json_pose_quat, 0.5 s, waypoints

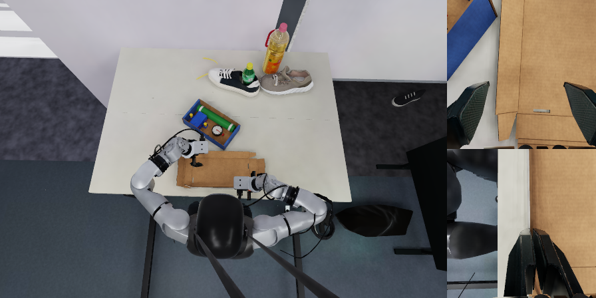R 175 -79 38, -1 50 -87, 100 5 2, 2. L 299 102 60, 5 -49 -87, -100 -9 0, 78. Camera 14 4 1000, 33 0 -95, 6 -100 2
{"right": {"position": [0.175, -0.079, 0.038], "rotation": [0.180, -0.666, -0.700, -0.184], "gripper": 0.002}, "left": {"position": [0.299, 0.102, 0.060], "rotation": [0.172, 0.714, -0.651, 0.191], "gripper": 0.078}}

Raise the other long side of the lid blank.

{"right": {"position": [0.173, -0.079, 0.037], "rotation": [0.187, -0.664, -0.702, -0.179], "gripper": 0.000}, "left": {"position": [0.301, 0.093, 0.058], "rotation": [0.167, 0.696, -0.677, 0.174]}}
